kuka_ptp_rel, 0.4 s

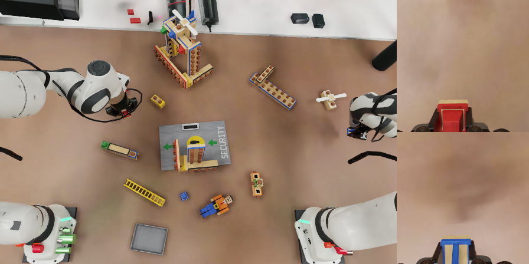R joints 15 8 -39 -148 11 155 -111, 400 -746 69, 1 1 -100, 97 -24 1, 31. L joints -6 17 -23 -132 13 146 -62, 465 282 71, -1 0 -100, 42 -91 0, 31. Camera -12 -4 1117, 35 -4 -93, 0 -100 4

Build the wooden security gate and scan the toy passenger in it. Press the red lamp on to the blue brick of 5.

R: PTP_REL {A1 4.96, A2 9.73, A3 0.01, A4 16.94, A5 7.30, A6 -11.10, A7 39.15}
R: GRIP(0.0)
L: PTP_REL {A1 -6.51, A2 -13.97, A3 -4.07, A4 -13.85, A5 -10.24, A6 0.98, A7 -32.02}
L: GRIP(0.0)
